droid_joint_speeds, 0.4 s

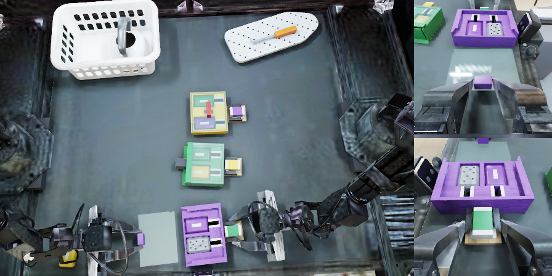R joints 44 24 42 58 -43 -24, -217 -77 17, -3 84 -54, 100 4 -1, 46. L joints -59 18 47 -81 -48 28, -225 149 29, 3 -83 -56, -100 -5 2, 26. Camera -279 -7 831, 34 -2 -94, -6 -100 0

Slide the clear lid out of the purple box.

[0.00, 0.00, 0.00, 0.00, 0.00, 0.00, 1.00, 0.00, 0.00, -0.01, -0.01, 0.00, 0.01, 1.00]
